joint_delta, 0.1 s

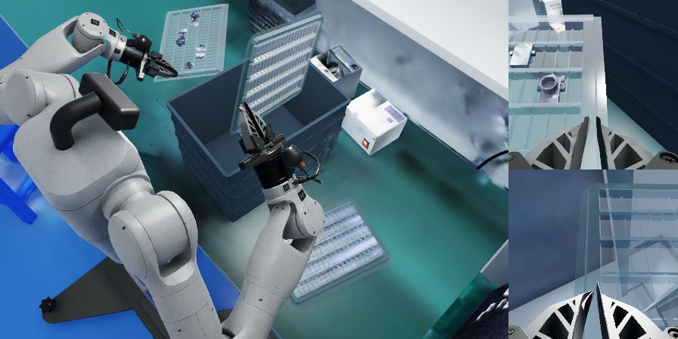R joints -108 -40 98 -127 99 16 57, 282 -113 487, 12 78 62, 90 18 -40, 9. L joints 132 -39 -131 -116 -35 27 -52, 365 310 201, 61 -56 -56, -68 -73 -2, 10. Camera -59 -522 1135, 35 38 -86, 75 -67 0

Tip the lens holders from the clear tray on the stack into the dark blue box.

R453516578521422480553491 L404510529465447569551490
